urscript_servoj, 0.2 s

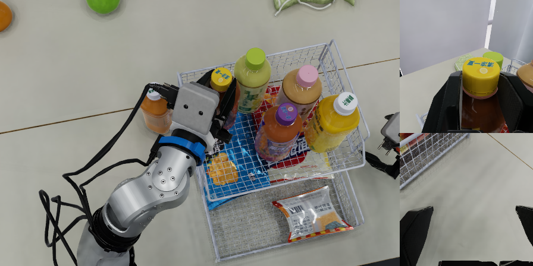R joints -27 -54 -6 43 7 0 63, 316 -343 62, 66 34 -67, 60 -77 21, 82. L joints -76 27 -14 -13 -76 59 33, 375 -37 330, 78 -61 -11, -62 -79 1, 28. Camera 90 60 942, 33 -7 -94, -22 -98 0
servoj([-0.4787, -0.9429, -0.1115, 0.7534, 0.1274, -0.0002, 1.0974]) # right
rq_move(0) # right
servoj([-1.3334, 0.4793, -0.2519, -0.2193, -1.3202, 1.0373, 0.5723]) # left
rq_move(166) # left

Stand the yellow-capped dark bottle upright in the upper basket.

servoj([-1.2880, 0.4827, -0.2889, -0.2162, -1.2494, 0.9929, 0.5260]) # left
rq_move(255) # left
